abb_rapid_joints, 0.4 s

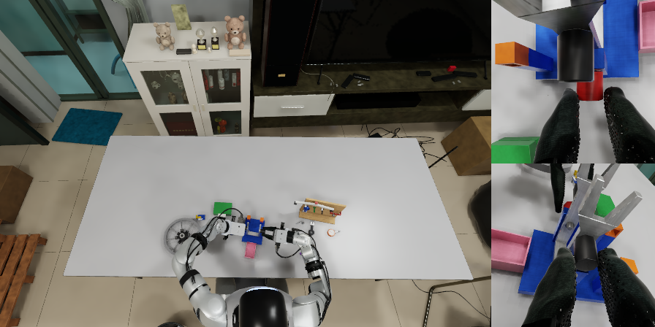R joints -11 -32 16 10 7 -10 58, 300 -47 90, 29 90 -33, 93 -18 34, 17. L joints -67 48 -93 18 -31 -1 -38, 319 63 56, 12 -57 -81, -95 17 -26, 18. Camera 28 42 1169, 49 -1 -87, -1 -100 0
T_ROB_R: MoveAbsJ [-10.8,-31.9,15.8,10.3,6.7,-10.1,58.1], vmax, fine, tool0;
T_ROB_R: g_MoveTo 17.2;
T_ROB_L: MoveAbsJ [-66.9,47.7,-92.7,18.1,-31.1,-0.6,-37.6], vmax, fine, tool0;
T_ROB_L: g_MoveTo 18.3;

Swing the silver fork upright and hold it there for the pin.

T_ROB_R: MoveAbsJ [-10.9,-31.8,16.0,10.6,6.7,-10.6,57.9], vmax, fine, tool0;
T_ROB_R: g_MoveTo 28.3;
T_ROB_L: MoveAbsJ [-67.1,47.8,-92.8,17.8,-31.5,-0.7,-37.5], vmax, fine, tool0;
T_ROB_L: g_MoveTo 28.9;
